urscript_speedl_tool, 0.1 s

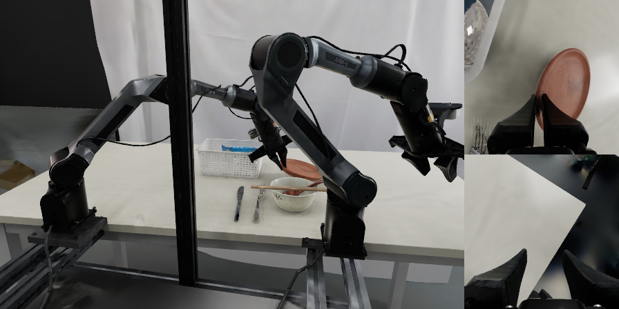R 433 252 652, 55 82 16, 42 -10 -90, 48. L 153 350 965, 38 89 24, 90 -42 13, 6. Camera 413, 0 31 95, 100 0 0

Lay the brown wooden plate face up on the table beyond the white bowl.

speedl(in_tool([0.000, 0.000, 0.000, 0.00, 0.00, 0.00]), a=5) # right
rq_move(131) # right
speedl(in_tool([-0.009, -0.016, 0.035, 0.01, 0.00, -0.04]), a=5) # left
rq_move(255) # left
